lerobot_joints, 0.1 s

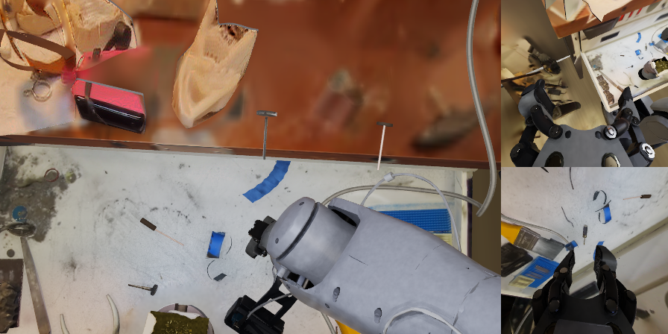R joints 25 -59 -53 -104 -81 -31 0, 372 -122 107, 5 27 -96, 46 85 26, 36. L joints 122 -64 -163 -130 -2 -40 -81, 252 442 358, 74 -31 -60, -38 -92 0, 121. Camera 305 -179 998, 20 11 -97, 9 -99 -9
{"right_j1.pos": 25.3, "right_j2.pos": -58.7, "right_j3.pos": -53.0, "right_j4.pos": -103.9, "right_j5.pos": -80.9, "right_j6.pos": -30.6, "right_j7.pos": -0.5, "right_grip.pos": 30, "left_j1.pos": 122.1, "left_j2.pos": -64.4, "left_j3.pos": -163.2, "left_j4.pos": -130.2, "left_j5.pos": -2.2, "left_j6.pos": -39.6, "left_j7.pos": -80.8, "left_grip.pos": 100}

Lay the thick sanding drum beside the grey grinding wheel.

{"right_j1.pos": 21.5, "right_j2.pos": -59.7, "right_j3.pos": -52.3, "right_j4.pos": -101.2, "right_j5.pos": -79.7, "right_j6.pos": -28.8, "right_j7.pos": 1.4, "right_grip.pos": 30, "left_j1.pos": 122.1, "left_j2.pos": -64.4, "left_j3.pos": -163.2, "left_j4.pos": -130.2, "left_j5.pos": -2.2, "left_j6.pos": -39.6, "left_j7.pos": -80.8, "left_grip.pos": 100}
